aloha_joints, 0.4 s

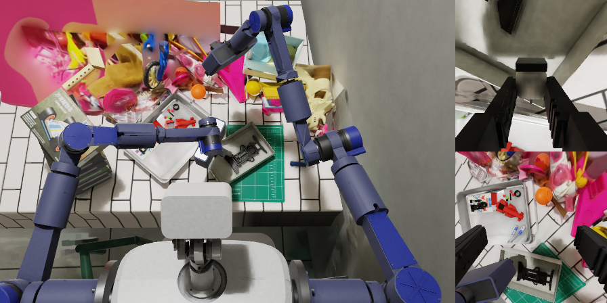R joints 7 103 78 -42 26 97 -17, 662 -14 308, 10 37 -92, 66 -72 -22, 66. L joints -31 100 29 -72 -102 64 37, 455 8 74, 0 0 -100, -90 43 0, 19. Camera 78 -44 1317, 29 0 -96, 0 -100 0
[-0.537, 1.752, 0.498, -1.253, -1.779, 1.108, 0.643, 0.23, 0.121, 1.802, 1.365, -0.736, 0.445, 1.699, -0.289, 0.80]

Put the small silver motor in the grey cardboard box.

[-0.537, 1.770, 0.498, -1.253, -1.779, 1.108, 0.626, 0.08, 0.121, 1.802, 1.365, -0.736, 0.445, 1.699, -0.289, 0.81]
